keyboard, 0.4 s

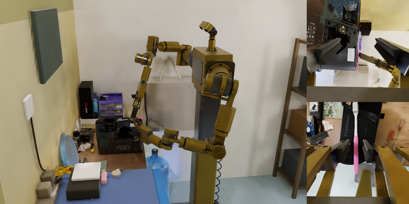R -132 724 1713, -29 92 -27, -24 20 95, 30. L -147 736 1585, -57 7 82, -5 -100 5, 75. Camera 972, 0 34 94, 100 0 0

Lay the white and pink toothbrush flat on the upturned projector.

R> d5 r11 w4 z2
